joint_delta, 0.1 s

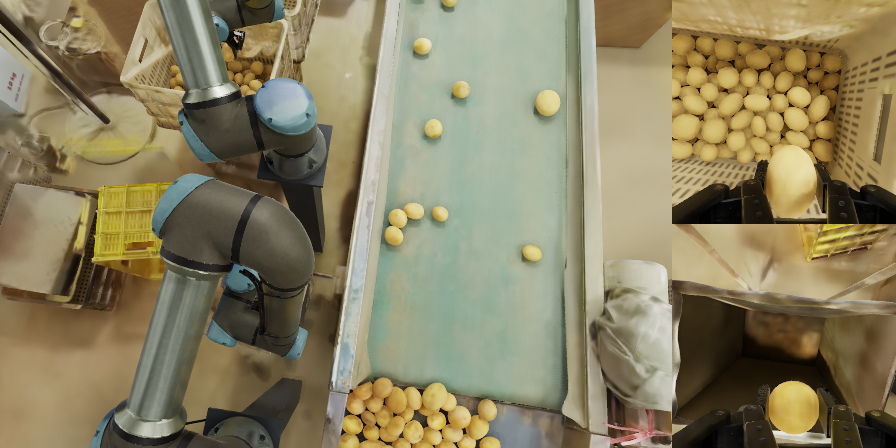R joints 169 -20 133 -203 -90 80, -68 19 248, 0 0 -100, 0 100 0, 42. L joints 201 -42 123 -172 -90 197, -302 726 359, -1 -1 -100, 100 9 -1, 40. Camera 162 -72 1526, -4 25 -97, 99 15 0

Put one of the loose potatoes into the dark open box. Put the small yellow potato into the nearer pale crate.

R496474516511500496523 L494475514511500493530
